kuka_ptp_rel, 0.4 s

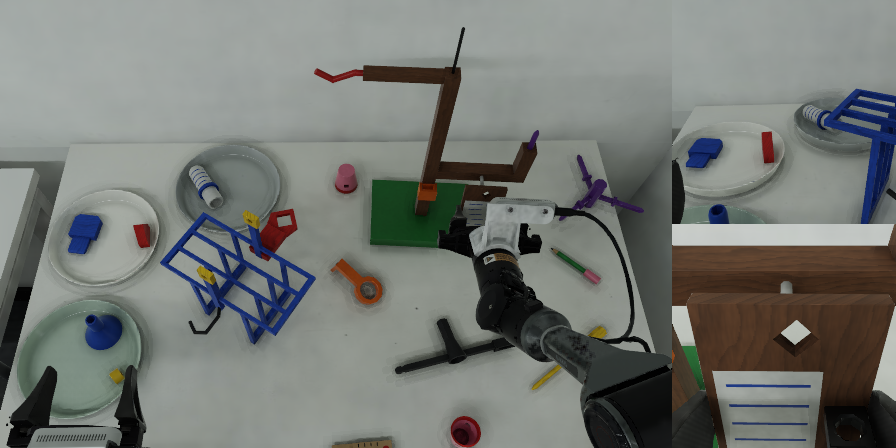R joints 19 102 -46 41 -30 -25, 453 -218 121, 89 -6 -45, -7 -100 -1, 61. L joints -2 -1 0 5 9 -7, 185 298 199, 100 1 -8, 1 -100 -2, 89. Camera -12 5 912, 50 0 -87, 0 -100 0

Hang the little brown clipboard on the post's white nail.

R: PTP_REL {A1 -0.13, A2 0.17, A3 -0.22, A4 -0.16, A5 0.07, A6 0.06}
R: GRIP(50.6)
